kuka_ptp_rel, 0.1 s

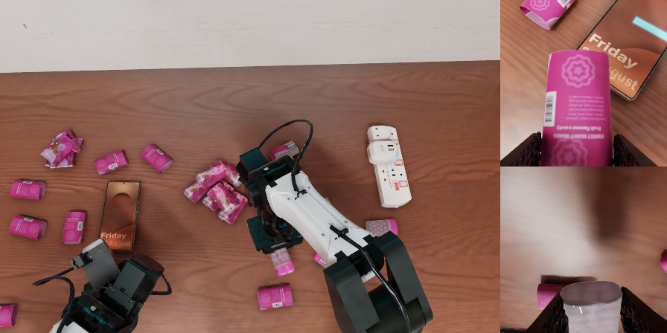R joints 28 108 76 -69 -4 11, 257 -108 81, -21 -4 -98, 28 -96 -2, 34. L joints -35 64 22 -29 -35 -60, 215 226 64, 54 33 -77, 53 -85 0, 42. Camera 53 -43 920, 42 -2 -91, -3 -100 0

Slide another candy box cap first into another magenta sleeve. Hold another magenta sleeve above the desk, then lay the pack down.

R: PTP_REL {A1 -0.44, A2 2.13, A3 3.23, A4 -0.47, A5 -1.52, A6 6.90}
R: GRIP(30.0)
L: PTP_REL {A1 -4.25, A2 -0.78, A3 -0.05, A4 2.65, A5 2.33, A6 6.05}
L: GRIP(36.6)
